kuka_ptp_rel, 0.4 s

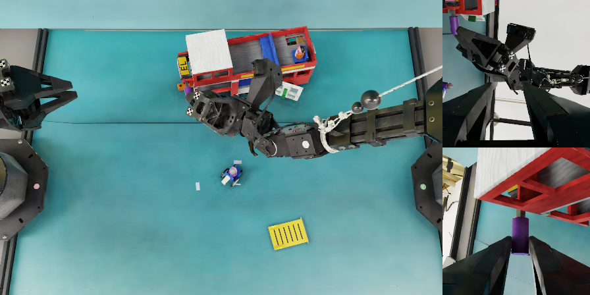R joints -6 26 22 57 -35 24, 167 68 104, 58 71 -39, 16 -57 -81, 13. L joints 84 -58 78 91 -62 -163, 126 265 231, 34 -92 -17, 6 -16 99, 26. Camera -149 8 809, 29 1 -96, 0 -100 -1

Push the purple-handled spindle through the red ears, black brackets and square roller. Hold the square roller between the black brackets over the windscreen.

R: PTP_REL {A1 -0.02, A2 0.01, A3 -0.02, A4 -0.03, A5 -0.01, A6 0.06}
R: GRIP(28.2)
L: PTP_REL {A1 0.00, A2 0.05, A3 0.00, A4 -0.03, A5 0.01, A6 0.00}
L: GRIP(24.9)
